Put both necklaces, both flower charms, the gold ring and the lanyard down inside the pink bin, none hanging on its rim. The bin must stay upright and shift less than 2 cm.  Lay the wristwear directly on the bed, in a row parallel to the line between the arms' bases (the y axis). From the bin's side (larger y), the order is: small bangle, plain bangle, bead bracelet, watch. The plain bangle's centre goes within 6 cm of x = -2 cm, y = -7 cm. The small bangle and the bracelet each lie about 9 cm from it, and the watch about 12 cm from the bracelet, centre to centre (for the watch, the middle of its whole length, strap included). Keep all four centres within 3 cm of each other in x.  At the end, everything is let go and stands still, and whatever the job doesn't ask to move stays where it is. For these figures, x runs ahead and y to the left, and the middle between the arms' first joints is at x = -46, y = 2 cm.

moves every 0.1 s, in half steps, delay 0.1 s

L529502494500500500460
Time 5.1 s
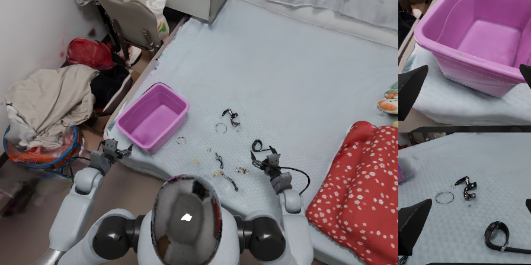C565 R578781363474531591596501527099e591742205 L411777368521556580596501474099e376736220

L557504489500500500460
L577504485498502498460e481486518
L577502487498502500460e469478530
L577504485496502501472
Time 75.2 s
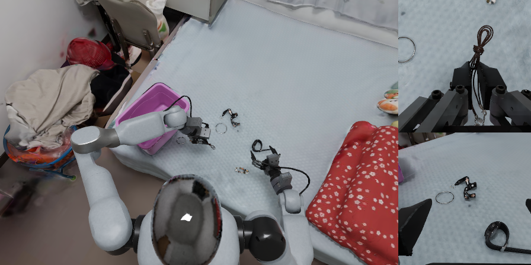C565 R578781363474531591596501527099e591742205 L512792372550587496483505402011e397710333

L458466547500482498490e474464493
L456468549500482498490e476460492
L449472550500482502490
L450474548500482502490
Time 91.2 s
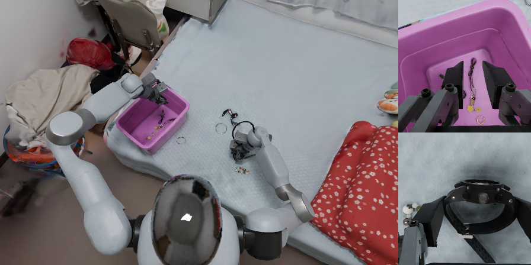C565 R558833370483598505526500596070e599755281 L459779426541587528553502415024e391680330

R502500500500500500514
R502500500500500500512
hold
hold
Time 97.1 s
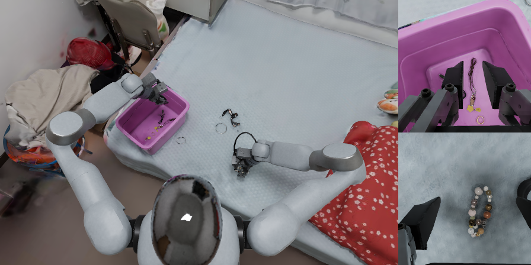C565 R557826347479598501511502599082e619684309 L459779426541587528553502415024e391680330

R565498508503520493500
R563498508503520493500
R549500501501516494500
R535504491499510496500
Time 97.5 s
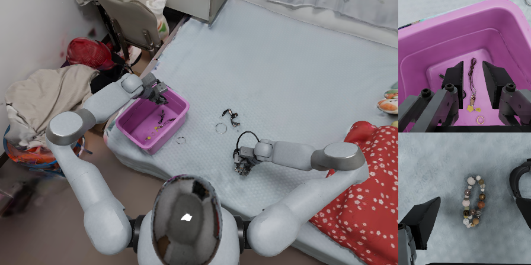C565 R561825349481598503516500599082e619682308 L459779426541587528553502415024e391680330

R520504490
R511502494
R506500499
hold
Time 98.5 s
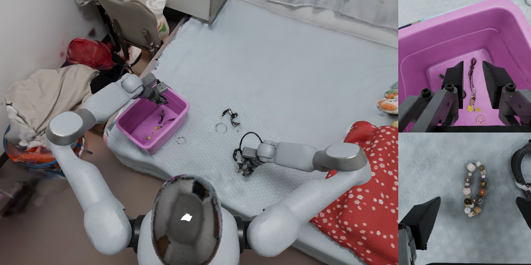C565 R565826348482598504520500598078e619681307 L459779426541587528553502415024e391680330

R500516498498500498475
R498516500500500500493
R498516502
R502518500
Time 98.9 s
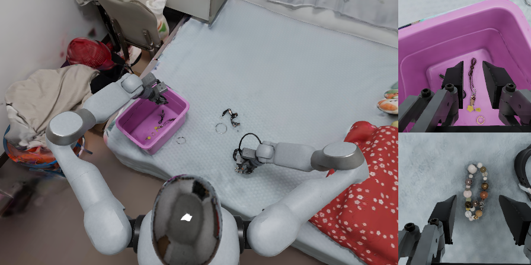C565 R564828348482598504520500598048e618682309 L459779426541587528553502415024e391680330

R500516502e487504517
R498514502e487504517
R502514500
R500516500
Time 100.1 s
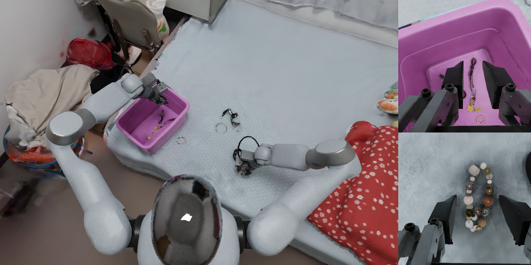C565 R564835348482598504520500598048e616686313 L459779426541587528553502415024e391680330

R500506502
R500506502
R500500500
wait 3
R502502500
R504504499
R504504499
R504504499
R504504499
R504504499
R504504499
R504504499
R504504499
R504504499
R504504499500500498494
R504504499500500498494
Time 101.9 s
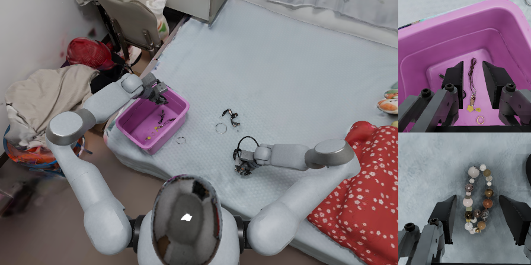C565 R563836348482598504520500598048e615686313 L459779426541587528553502415024e391680330

R502504502500500498488
R502504502500500500488
R505502503500500500488
R504502501500500498488
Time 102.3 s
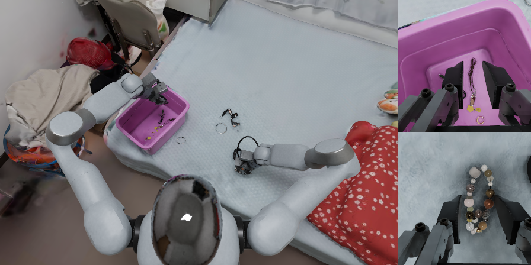C565 R563836348482598503520500598035e615686313 L459779426541587528553502415024e391680330

R504502501500500498488
R504502501500500500488
R504502499500500500494
R504502499500500500494
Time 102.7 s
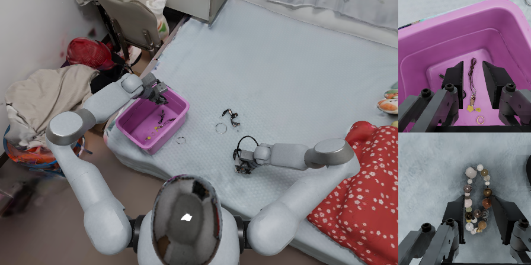C565 R563836348482598503520500598030e615686314 L459779426541587528553502415024e391680330

R504502499500500500494
R504502499500500498504
R504502499
R504502499
hold
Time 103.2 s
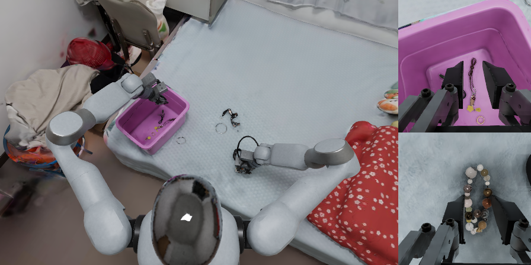C565 R564836348482598503519500598030e615686313 L459779426541587528553502415024e391680330

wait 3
R494484503500504500500
R487466509500508500500
R461460520500520502500
R440464530500530502500
R433476531502534502500
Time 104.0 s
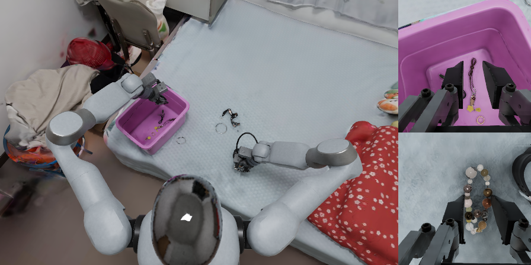C565 R560830350484599505531501595030e615684313 L459779426541587528553502415024e391680330

R432486529502536502500e473506532
R436494526500538502500e463504542
R441496534500536500500
R453502540500532500500
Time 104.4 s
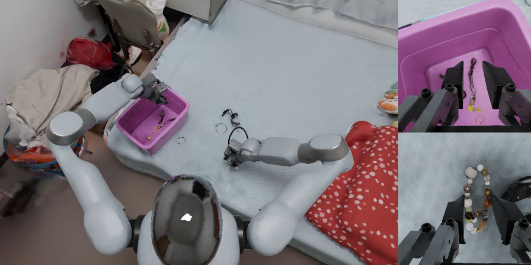C565 R548828357486598510557500582030e611686319 L459779426541587528553502415024e391680330

R460506544500526502500
R471508542500520502500e453492542
R484504523500510500500e456474539
R497510519
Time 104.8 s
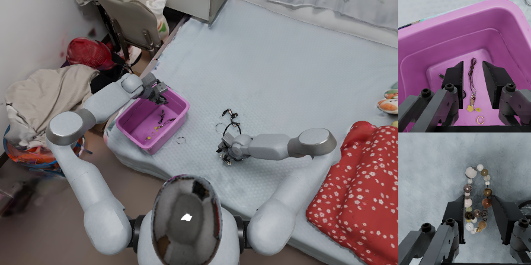C565 R540829364487598512570501571030e604689325 L459779426541587528553502415024e391680330

R497518515500502500500
R490518512
R490514510500502502500e466490525
R488512510e462484527
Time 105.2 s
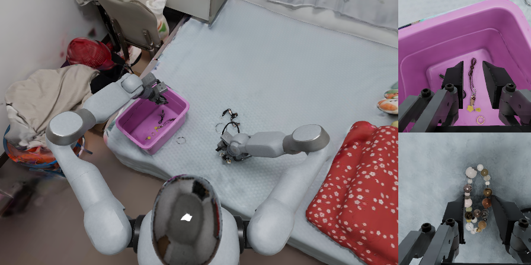C565 R540832366487598512571501570030e600688328 L459779426541587528553502415024e391680330

R498510511
R498510511500502500500
R492510510
R491508506e478496514
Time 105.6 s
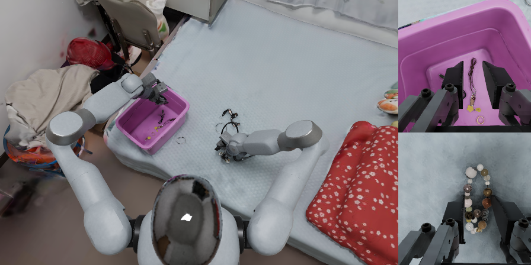C565 R540835368488598512572500570030e595687332 L459779426541587528553502415024e391680330

R493502503e482492512
hold
R496498503
R494498503
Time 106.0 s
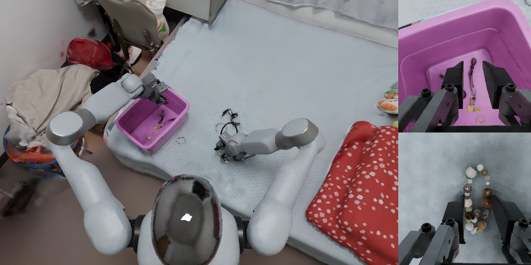C565 R539835368488598512572500570030e593687333 L459779426541587528553502415024e391680330

hold
hold
hold
R498500500500500500540
R500500500500500500540
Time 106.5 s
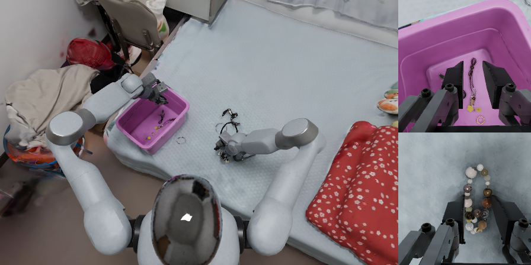C565 R539835368487598512572501569035e593687333 L459779426541587528553502415024e391680330

R500500500500500500540
R500500500500500500527
R500500500500500500515
R500500500500500500506
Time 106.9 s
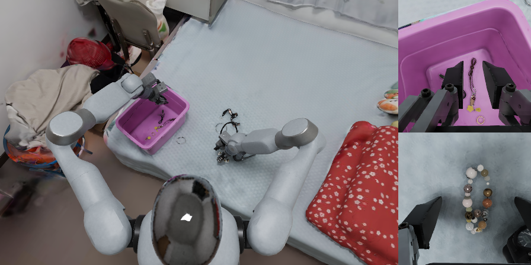C565 R538835368487598512572501569082e593687333 L459779426541587528553502415024e391680330

hold
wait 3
R500484512500502500500
R500468522500504500500
R501462547502510500500
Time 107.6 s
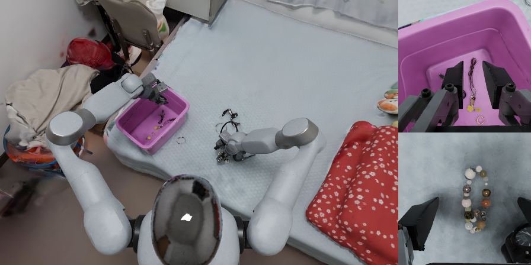C565 R538833370487598512573501569085e592685334 L459779426541587528553502415024e391680330

R501466559502514500500e476474513
R501474571502518498500e465478519
R502478575502520498500
R506484574500522498500
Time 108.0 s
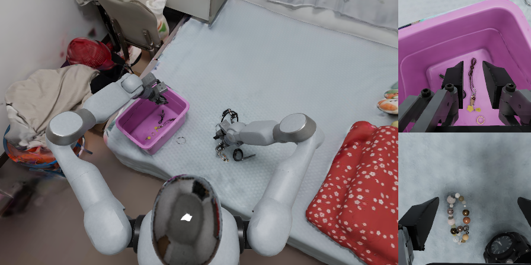C565 R538827381489598514580501560085e588681335 L459779426541587528553502415024e391680330

R504486575500522500500
R502488573502522500500e457496520
R504488573502522498500e449494522
R507492548502510498500
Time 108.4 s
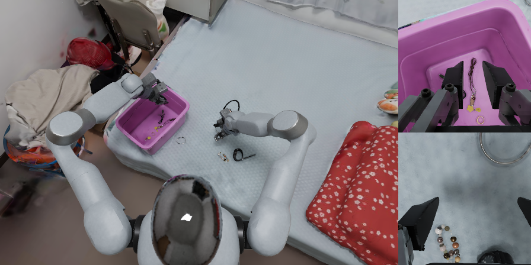C565 R537824395491598515589501546085e582681338 L459779426541587528553502415024e391680330

R510496543502508498500
R507500539500508498500e466504513
R500498543500508500500e460502514
R506498529
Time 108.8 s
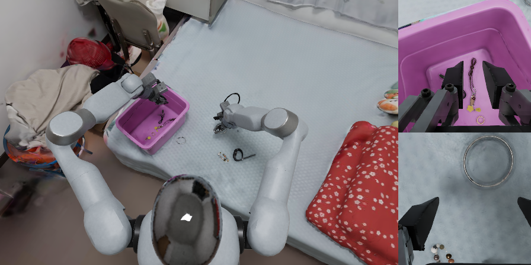C565 R537823404492598516592501540085e576682341 L459779426541587528553502415024e391680330

R508506521
R505516513
R501516514
R503512514e477508506
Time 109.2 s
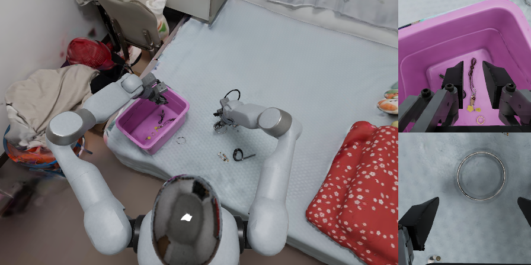C565 R538824409492598516592501539085e572683342 L459779426541587528553502415024e391680330

R502510512e475504507
R506510511
R507510513
R504512509
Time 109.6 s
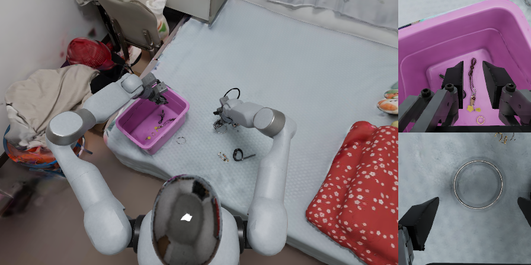C565 R538825412492598516592501539085e568685343 L459779426541587528553502415024e391680330

R503508504
R502504498
R501504496
R501504496
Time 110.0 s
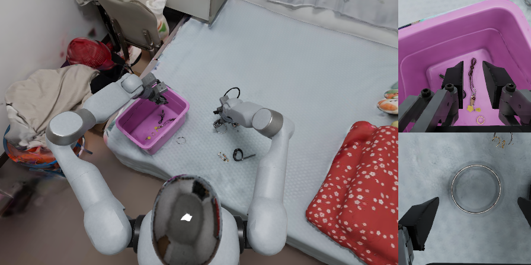C565 R538826414492598517592501539085e567686344 L459779426541587528553502415024e391680330

R503504495
R503504495
R502502498
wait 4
R500516502
R499528504
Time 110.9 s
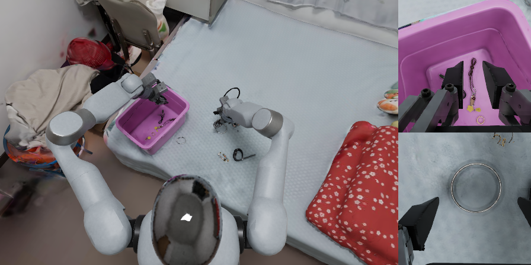C565 R538827413493598516592500539085e567687344 L459779426541587528553502415024e391680330

R498532502
R499524504
R499518506
R499514506
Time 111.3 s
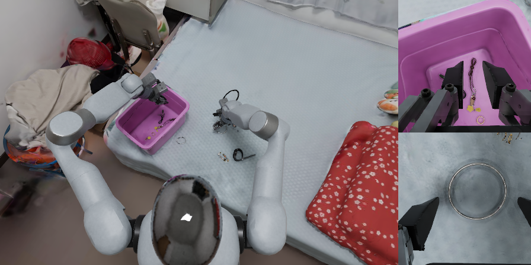C565 R538832414493599516592500539085e565692344 L459779426541587528553502415024e391680330

R499514506
R499514504
R499514504
R499510504
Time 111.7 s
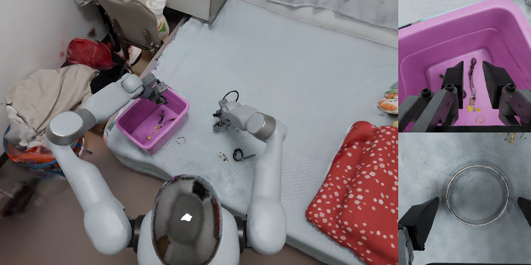C565 R538835414493599516592500539085e564695344 L459779426541587528553502415024e391680330

R499504504
hold
hold
hold
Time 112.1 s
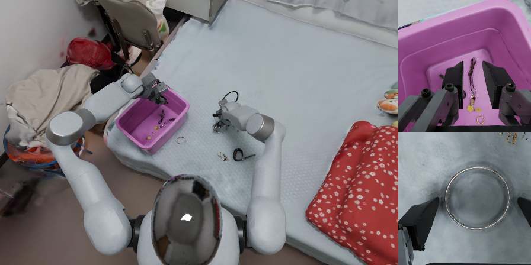C565 R538836414493598516592500539085e564696344 L459779426541587528553502415024e391680330

hold
R500500500500500500460
R500500500500500500460
R500500500500500500460
R500500500500500500460
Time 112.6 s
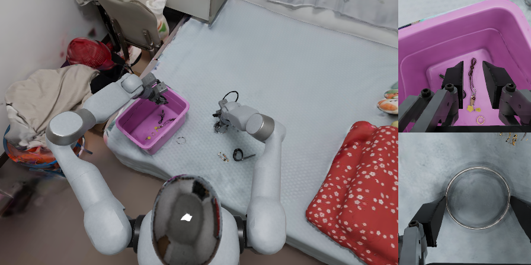C565 R538836415493598516592500539070e564696344 L459779426541587528553502415024e391680330

R500500500500500500460
R500500500500500500460
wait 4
R496484489
R490466480
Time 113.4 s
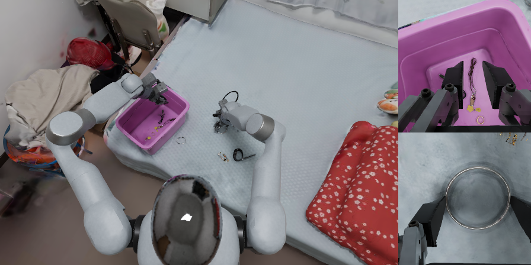C565 R537836414493598516592500539070e564695344 L459779426541587528553502415024e391680330

R480462461500498500490
R471466444500494500490
R466478429498492502490
R466482427498492502490
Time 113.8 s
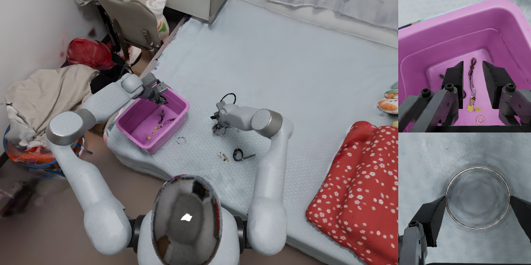C565 R534829407493598517591499541070e567686344 L459779426541587528553502415024e391680330

R468486429498492500490
R464488429498490500490
R466488429498490500490
R469490431498490500490
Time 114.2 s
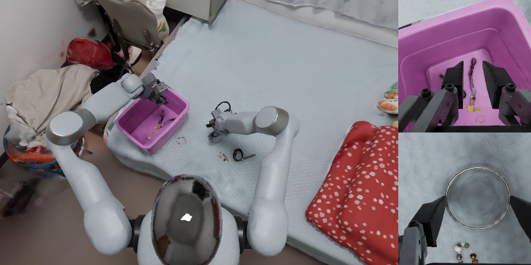C565 R527827393492598516588500547070e570680343 L459779426541587528553502415024e391680330

R469496431498490500490
R468502429500492500490e519502494
R471510432500492500490e522514496
R472516438496494503490
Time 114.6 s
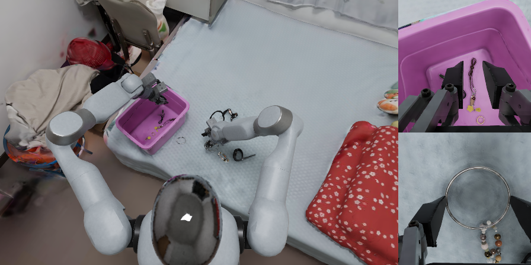C565 R522827380492598516585499552070e571678342 L459779426541587528553502415024e391680330

R481514453
R489516472
R490522478
R493522483e512530498
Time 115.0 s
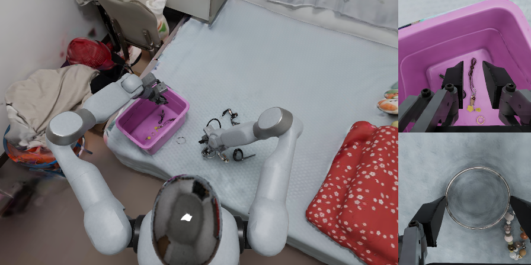C565 R518830372490598515584500554070e572681342 L459779426541587528553502415024e391680330

R495518487e518530497
R496512489
R497510493
R497510494
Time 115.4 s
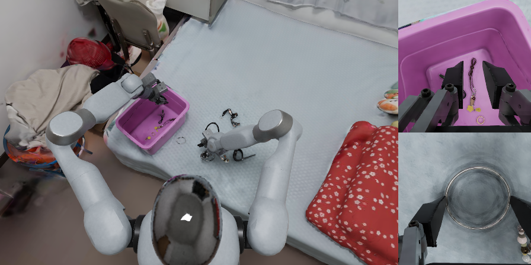C565 R517834369490599514584501554070e573685342 L459779426541587528553502415024e391680330

R497512493
R497512494e509520496
R497506496e511516496
hold
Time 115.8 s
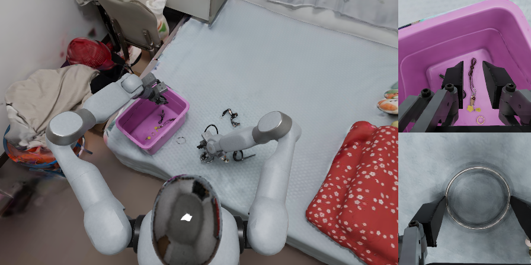C565 R516836368490598514584501554070e574688342 L459779426541587528553502415024e391680330

hold
hold
hold
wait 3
R502500502502500500514
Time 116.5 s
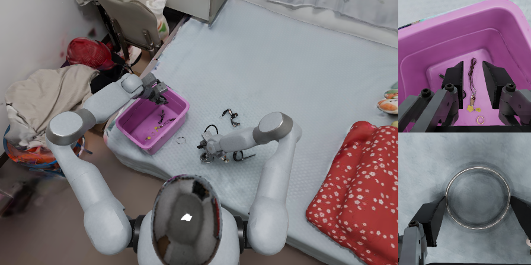C565 R516836368490598514584501554070e574688342 L459779426541587528553502415024e391680330

R500500502500500500514
R500500498500500500512
hold
hold
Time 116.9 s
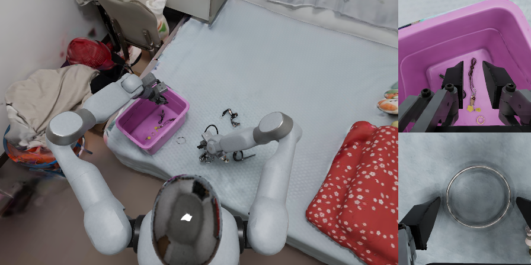C565 R516836368490598515584500554083e575688342 L459779426541587528553502415024e391680330

hold
hold
R489484506502500502500
R480468512503498504500
R458462524510496508500
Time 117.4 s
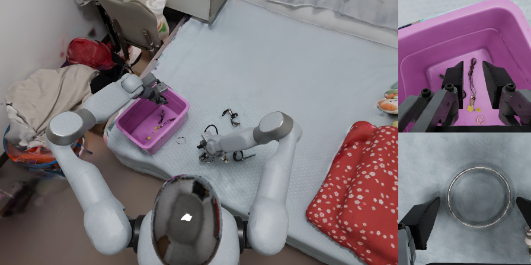C565 R515834369490598515584500554083e574688342 L459779426541587528553502415024e391680330

R445468531516496511500
R438476528521496512500
R434482529523494516500e506524499
R434488527522492518500e509534496
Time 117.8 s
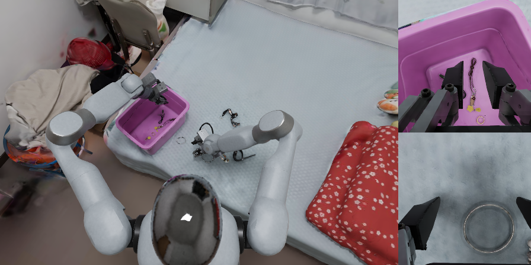C565 R504828376481594528582499557083e574687342 L459779426541587528553502415024e391680330

R438492526522494518500
R439490530519496515500
R442492525517496513500
R459494522512498508500
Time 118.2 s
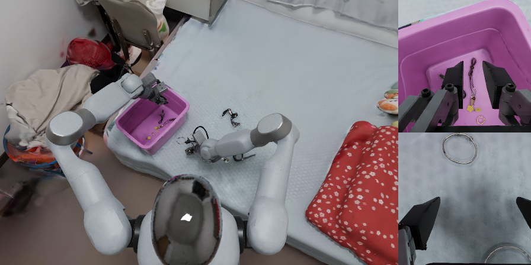C565 R491825382469586541580500560083e574692342 L459779426541587528553502415024e391680330

R472502515505500503500e498526498
R471502520505500503500e498528498
R473502519
R479502516502500502500
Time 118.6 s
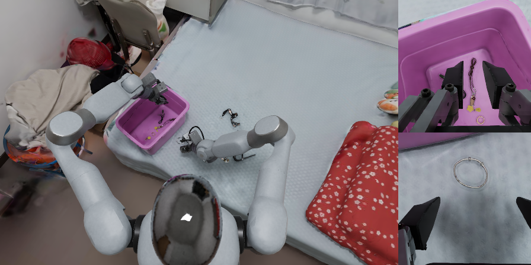C565 R485825386466583545579500561083e572697342 L459779426541587528553502415024e391680330

R480500512
R489502506e506518497
R489506506e507522495
R494510509
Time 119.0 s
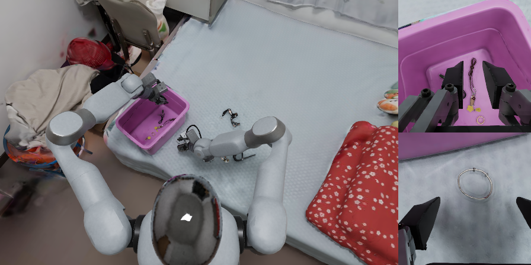C565 R481825387465582545579500561083e570699342 L459779426541587528553502415024e391680330

R494510511
R489508508
R491506504
R494504501e507514495
